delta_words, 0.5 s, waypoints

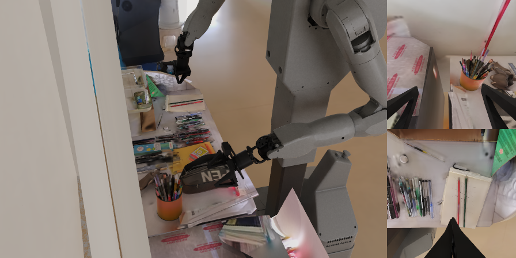R -66 1304 1930, -14 99 -3, -25 -1 97, 0. L 72 1213 1207, -88 43 -22, -24 0 97, 89. Base. Head -25 62. Camera 1469, 0 64 77, 100 0 0

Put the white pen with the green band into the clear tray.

R right 66 down 51 near 30 ccw 1 tipright 3 L right 0 tipaway 0 close 1 B500500500 E500500
